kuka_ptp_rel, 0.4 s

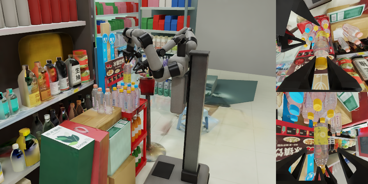R joints -111 70 -112 -137 -84 -2 -20, 351 -46 344, 72 44 -54, -53 85 -1, 89. L joints 20 161 84 -102 33 -56 -62, 403 -14 422, 25 -7 -97, 31 95 1, 30. Camera -345 1682 846, 34 -88 -34, -93 -36 0

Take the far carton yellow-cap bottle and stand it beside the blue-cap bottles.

R: PTP_REL {A1 -0.42, A2 -0.24, A3 -0.36, A4 0.15, A5 0.22, A6 0.19, A7 0.11}
R: GRIP(90.0)
L: PTP_REL {A1 1.32, A2 -0.10, A3 1.25, A4 0.80, A5 0.39, A6 0.03, A7 -1.74}
L: GRIP(17.8)
